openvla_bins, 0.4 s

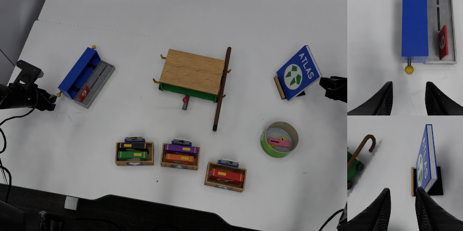R 410 -90 824, -36 -40 85, 93 -12 34, 23. L -378 -59 937, 23 -8 97, 89 42 -18, 33. Camera 944, 0 -38 -92

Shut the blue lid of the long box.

128 128 128 128 128 128 58 131 127 139 128 128 128 87
